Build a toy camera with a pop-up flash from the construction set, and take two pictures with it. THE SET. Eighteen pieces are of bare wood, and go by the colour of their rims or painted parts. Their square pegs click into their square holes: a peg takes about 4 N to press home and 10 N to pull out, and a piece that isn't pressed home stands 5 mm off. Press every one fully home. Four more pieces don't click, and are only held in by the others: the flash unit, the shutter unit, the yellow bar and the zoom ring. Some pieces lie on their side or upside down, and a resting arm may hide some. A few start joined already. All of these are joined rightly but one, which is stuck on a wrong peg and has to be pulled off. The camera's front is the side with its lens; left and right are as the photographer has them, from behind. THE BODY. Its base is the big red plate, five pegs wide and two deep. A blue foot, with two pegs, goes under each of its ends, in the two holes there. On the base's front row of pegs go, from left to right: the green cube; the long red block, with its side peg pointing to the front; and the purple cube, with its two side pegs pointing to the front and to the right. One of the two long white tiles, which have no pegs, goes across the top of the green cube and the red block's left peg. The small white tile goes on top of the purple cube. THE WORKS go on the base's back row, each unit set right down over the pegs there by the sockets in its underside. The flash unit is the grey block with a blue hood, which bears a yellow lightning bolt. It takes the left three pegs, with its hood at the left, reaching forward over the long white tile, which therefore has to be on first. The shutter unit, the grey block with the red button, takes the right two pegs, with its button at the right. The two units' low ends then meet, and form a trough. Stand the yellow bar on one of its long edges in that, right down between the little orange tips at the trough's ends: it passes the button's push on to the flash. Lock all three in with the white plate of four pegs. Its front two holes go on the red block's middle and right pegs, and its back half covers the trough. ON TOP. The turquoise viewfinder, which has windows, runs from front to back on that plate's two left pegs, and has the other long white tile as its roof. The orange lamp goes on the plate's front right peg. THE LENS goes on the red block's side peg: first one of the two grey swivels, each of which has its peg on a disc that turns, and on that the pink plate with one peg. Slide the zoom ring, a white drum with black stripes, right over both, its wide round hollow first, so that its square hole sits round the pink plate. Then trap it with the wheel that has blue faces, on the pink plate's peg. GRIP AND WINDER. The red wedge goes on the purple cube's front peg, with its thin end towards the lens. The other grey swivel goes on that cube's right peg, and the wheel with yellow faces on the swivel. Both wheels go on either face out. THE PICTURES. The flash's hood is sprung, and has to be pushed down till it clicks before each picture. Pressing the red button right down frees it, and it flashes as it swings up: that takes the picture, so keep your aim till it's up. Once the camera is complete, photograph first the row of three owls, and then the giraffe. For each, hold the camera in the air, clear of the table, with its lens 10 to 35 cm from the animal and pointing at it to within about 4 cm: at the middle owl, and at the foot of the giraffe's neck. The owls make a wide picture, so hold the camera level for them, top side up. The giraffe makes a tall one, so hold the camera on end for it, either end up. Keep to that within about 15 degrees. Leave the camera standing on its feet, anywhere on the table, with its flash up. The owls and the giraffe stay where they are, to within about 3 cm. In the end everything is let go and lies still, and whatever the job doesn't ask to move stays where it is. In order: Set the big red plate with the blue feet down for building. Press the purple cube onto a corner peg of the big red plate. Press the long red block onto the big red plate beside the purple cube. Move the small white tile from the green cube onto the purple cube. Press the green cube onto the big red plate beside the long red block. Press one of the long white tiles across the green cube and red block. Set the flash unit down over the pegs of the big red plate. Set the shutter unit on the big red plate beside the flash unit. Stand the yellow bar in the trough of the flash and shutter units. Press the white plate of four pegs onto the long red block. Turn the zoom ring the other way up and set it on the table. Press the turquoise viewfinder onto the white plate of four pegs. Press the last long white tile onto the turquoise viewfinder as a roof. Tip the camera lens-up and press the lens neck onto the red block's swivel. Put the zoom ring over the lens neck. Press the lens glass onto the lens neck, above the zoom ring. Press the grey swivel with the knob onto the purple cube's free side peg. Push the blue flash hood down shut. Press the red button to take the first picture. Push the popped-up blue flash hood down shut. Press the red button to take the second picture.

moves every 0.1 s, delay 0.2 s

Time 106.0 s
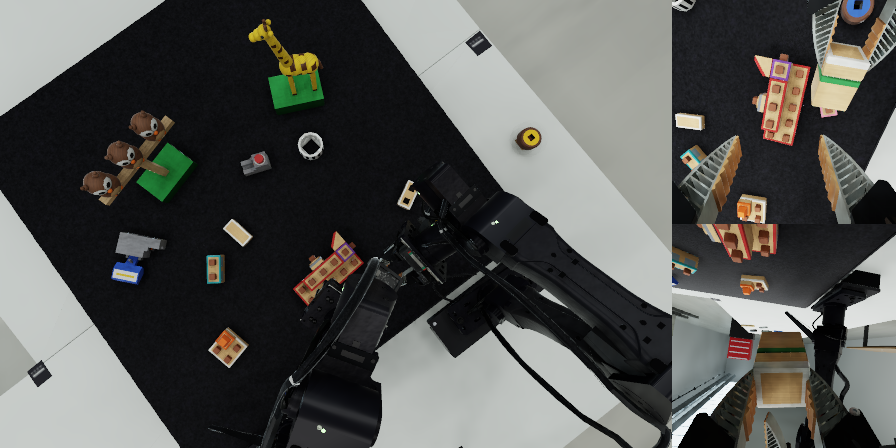C587 R521655233432550446568515428031 L504641228505595530577515438051

R499491500499501504490 L511509500498507503500
R499492500499501503490 L510511501498506503500
R499495501 L511512501498506503500
R499497501 L512514501499506503500
R499498501 L512515502499505503500
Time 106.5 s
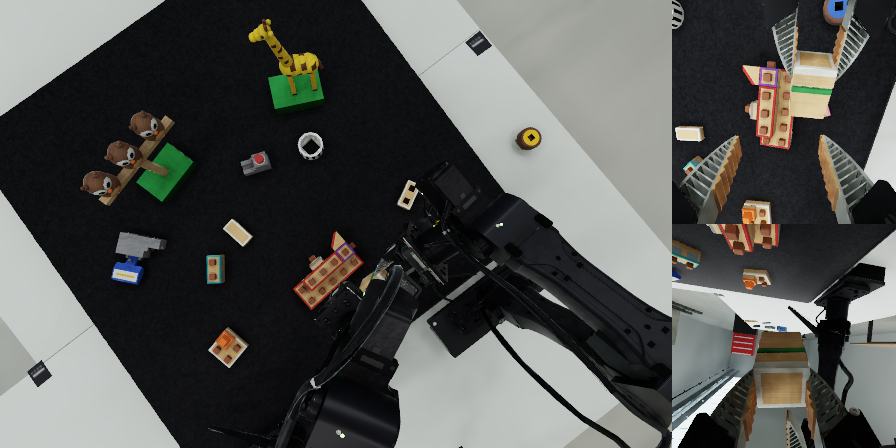C587 R521653233430548446567516427031 L507641227506595529573516433051

L510516502499505503500
L507514502499504503500
L505512503498503503500
L504511502498502503500
L504510502498502502500
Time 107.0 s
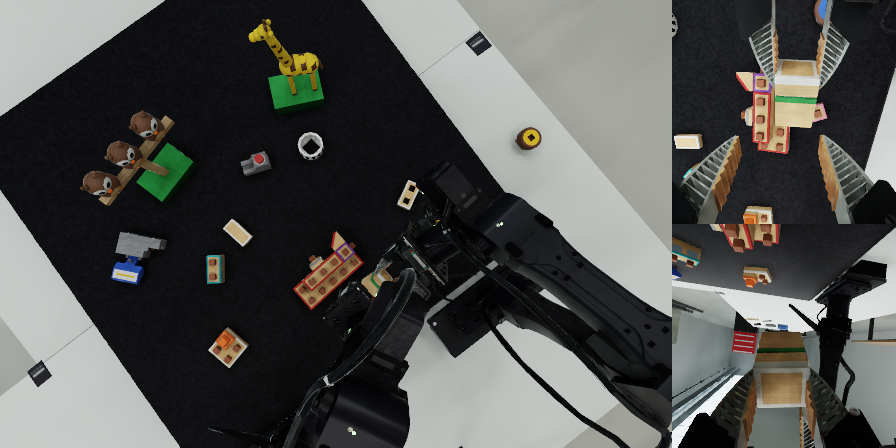C587 R521653233430547446567516427031 L510643227507595529570517430051

L504510502498502502500
L503509502
L502507501
L500504500
L500502500
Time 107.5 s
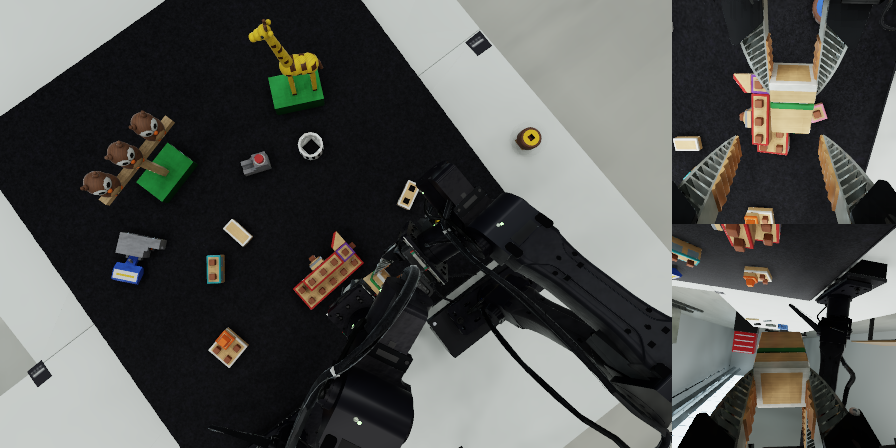C587 R521653233430547446567516427031 L511645227506596528568517429051

hold
hold
L503505500499503501500
L507509500498506501500
L507508500498506501500
L505505500499504500500
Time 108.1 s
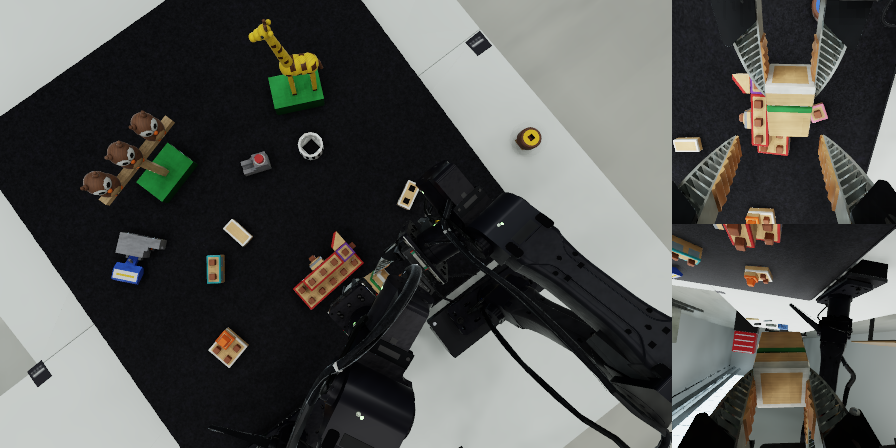C587 R521652233430547446566516427031 L511646227505596527567517428051

L502501500
L502504500
L502506501
L502508501
L502505502
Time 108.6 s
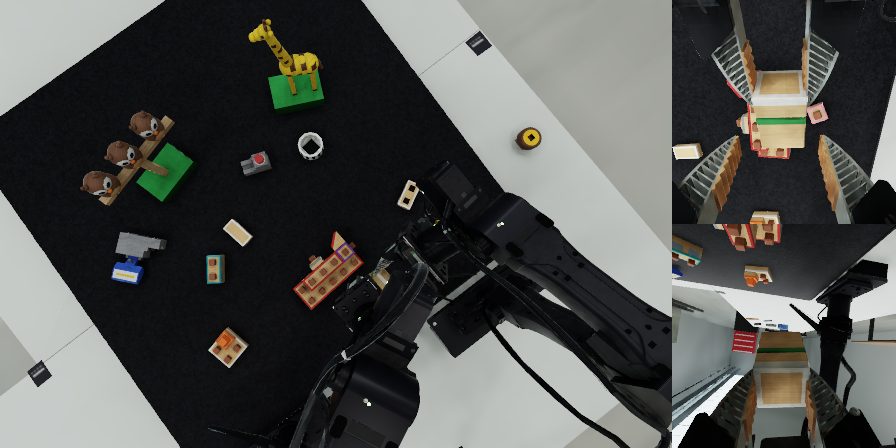C587 R521652233430547446566516427031 L512649228505597526564517425051

L502505503
L502505503
L502505503
L501502502
hold
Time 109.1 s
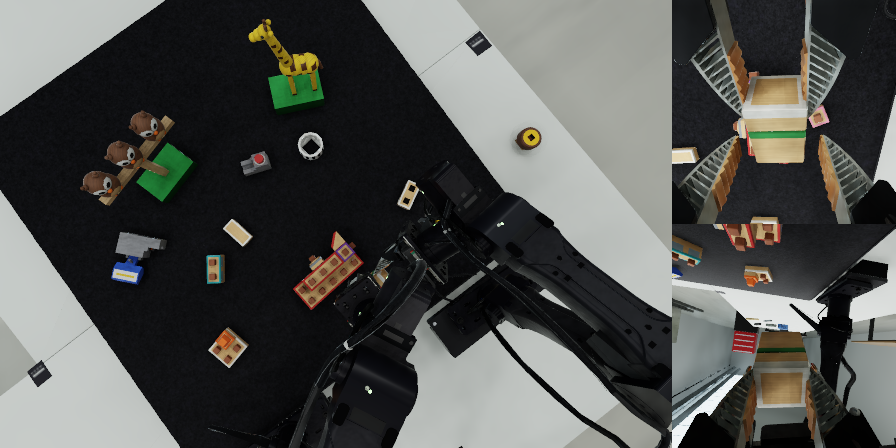C587 R521652233430547446566516427031 L513653228505597525564517425051

hold
hold
hold
hold
L500499499500500499460
L501499499500500499460
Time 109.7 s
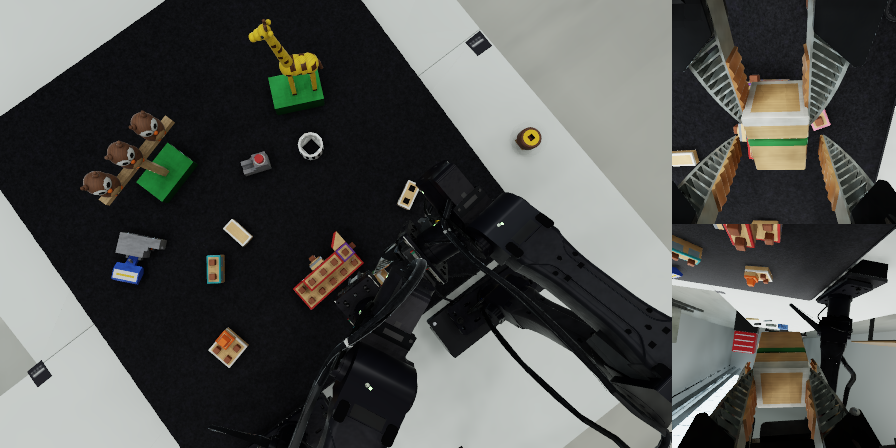C587 R521652233430547446566516427031 L513653229505596526564517425051

L501498499500500499477
L501498499500500499480
L501498499500500499480
L501498499500500499480
L501498499
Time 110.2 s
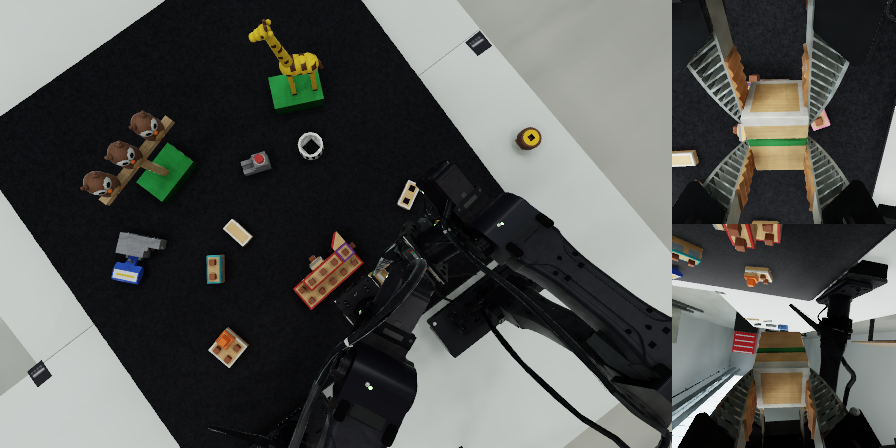C587 R521652233430547446566516427031 L513653229505596526564517425031

L501498499
R500498502501501501490 L491505493496499504490
R500496505502502501490 L481511486492497508490
R500494507503503502490 L472516481489496512490
R500492510504503503490 L463522475485495517490
R500490512505504504490 L455525467482494521490
R500487514505504505490 L445528460478493525490
R500487512505504505490 L445527458477493525490
R499486510504503505490 L445525457477493525490
R499486509503503505490 L445525455476494526490
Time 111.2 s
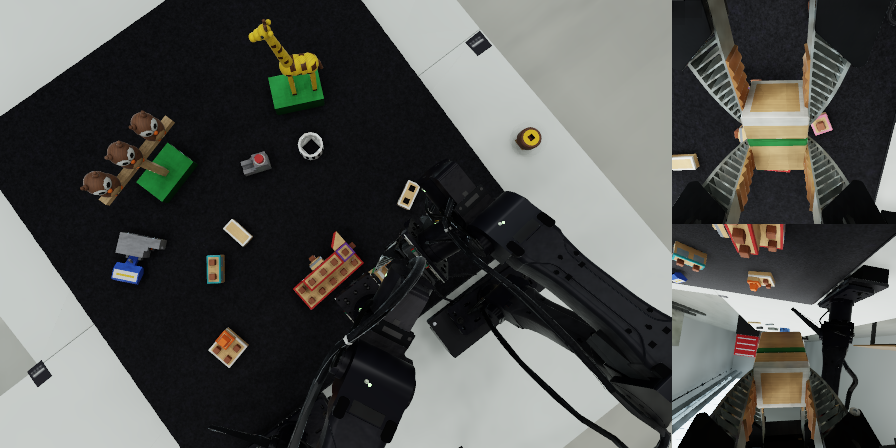C587 R521653234429549448566517426031 L513654230506596528564518425031

R499486509503503505490 L445525455476494526490
R499486508503503505490 L445525455476494526490
R499486508503503505490 L445525455476494526490
R499486508503503505490 L445525455476494526490
R499486508503503505490 L445525455476494526490
R499486508503503505490 L445525455476494525490
R499486508503503505490 L445525455476494525490
R499486508503503505490 L446525454476494526490
R499485508503503505490 L446524454476494526490
R499485508503503505490 L446524454475494526490
R500500500500500500490 L500500500500500500490
hold
L498501499
L496502499
R500496502501501501490 L485507489494498507490
R499494503501501502490 L474512479489496512490
R499494503 L474512480489496511490
R499491504501502503490 L464516471484495516490
R499488505502502504490 L453521461479494521490
R499488505502502504490 L454521462480494521490
R499486508503503505490 L444524454476493526490
R499486508503503505490 L444524454476493526490
R499486507503503505490 L444524454476493525490
R499486507503503505490 L444524454476493525490
R499486507503503505490 L445524454476493525490
R499486507502503505490 L445524454476493525490
R499486507502503505490 L445524454475493525490
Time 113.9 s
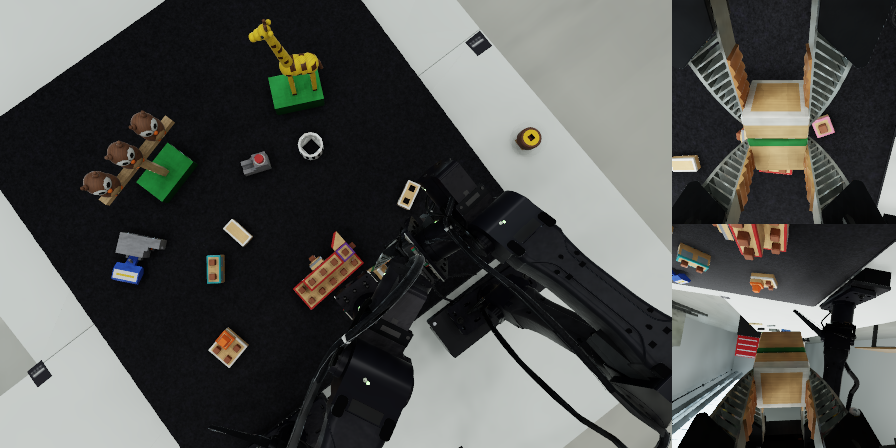C587 R521653235429549449565518426031 L513654231506596529564518425031

R499486507502503505490 L445524454475493525490
R500486507502503505490 L445524454475493525490
R500486507502503505490 L445524453475493525490
R500486506502503505490 L445524453475493525490
R500486506502503505490 L445524454475493525490
R500486507502503505490 L445524453475493525490
R500486507502503505490 L445524453475493525490
R500500500500500500490 L500500500500500500490
hold
L497501499
L496501499
R500497502501501501490 L485507490494498507490
R500494503501501502490 L474512480489496512490
R500493503 L472513478488496513490
R500490504501502503490 L462518469483495517490
R500488505502502504490 L451523459478493522490
R499487505502502504490 L450524458477493523490
R500485509503503505490 L439527451474492528490
R500485509503503505490 L439527451474492528490
R500485508503503505490 L440527451474492528490
R500485508503503505490 L440526450474493528490
R500485508503503505490 L440526450474493528490
R500485507503503505490 L440526450474493528490
R500485507503503505490 L440526450473493528490
R500485507503503505490 L440526450473493528490
R500484507503503505490 L440526450474493528490
R500485507503503505490 L440526450474493528490
R500485507503503505490 L440526450473493528490
R500484507503503505490 L440526450473493528490
R500484507502503505490 L440526450473493528490
R500484507502503505490 L440526450473493528490
R500500500500500500490 L500500500500500500490
hold
L497501499
L496502499
L496502499499499502514
L496502499499499502511
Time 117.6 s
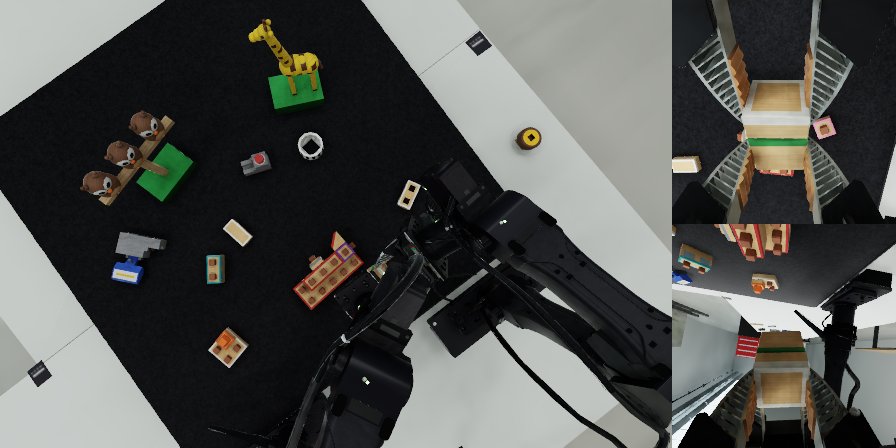C587 R521653235429549450565518426031 L513654231506595529564519426031

L496502499499499502508
L497501501
L498500502
L499500502
L499500502
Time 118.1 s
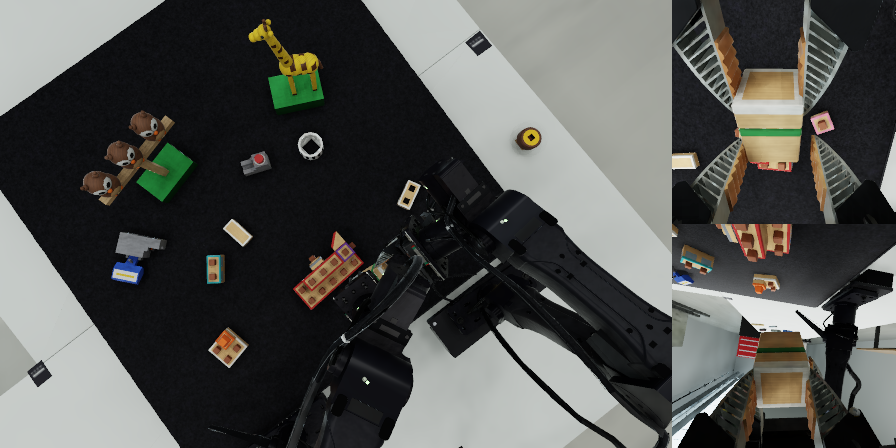C587 R521653236429549450564518426031 L512655230505596527564518425041

L499500502
L498486498
L498471494
L499473494
R492498505504498505490 L486480490498504495500
R485497510509497509490 L471493484493508492500
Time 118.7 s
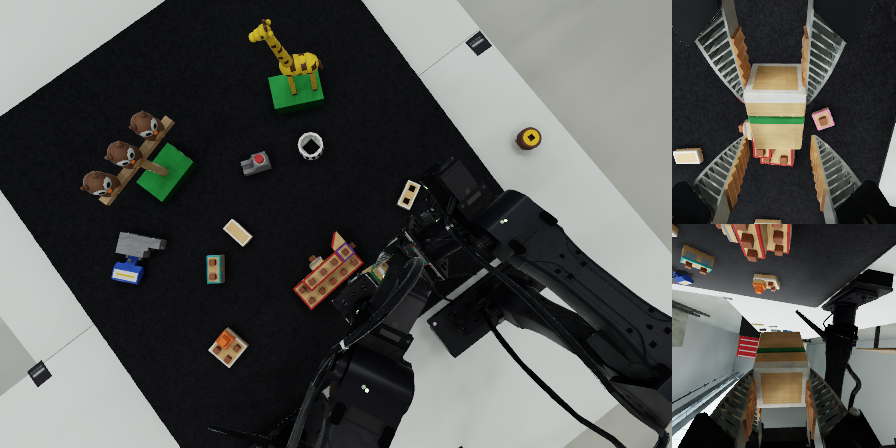C587 R521653236429549450564518426031 L512650230505596529564519426041

R481496512510496511490 L467493482492510490500
R476497514513495514490 L470492478495515486511
R472498514516493517490 L476494475497520481511
R477498511513494515490 L486497478499518484506
R476499511514493516490 L488495481504518481500
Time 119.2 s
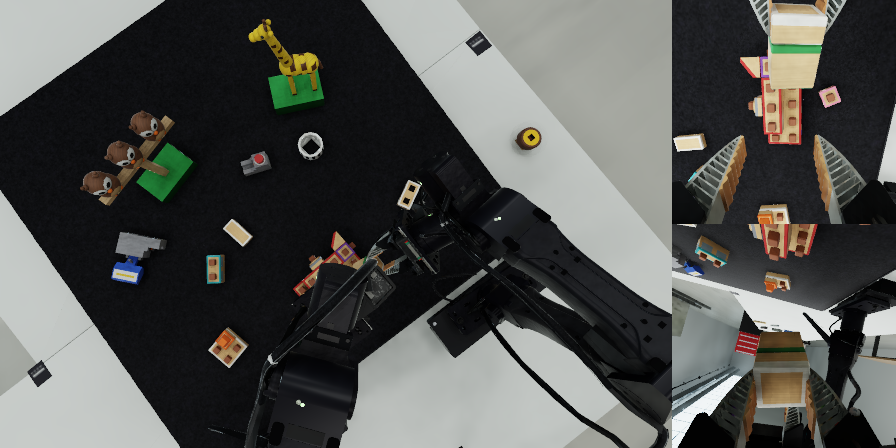C587 R517653239426548453564530429031 L498647227514596523564509424048

R474500511516493518490 L491495481507520479500
R471501510518492520490 L487494481512519477500
R471502509519491522490 L487490484518518476500
R472503507520491522490 L494487486523518478500
R473502505520491523490 L496485489527517479500
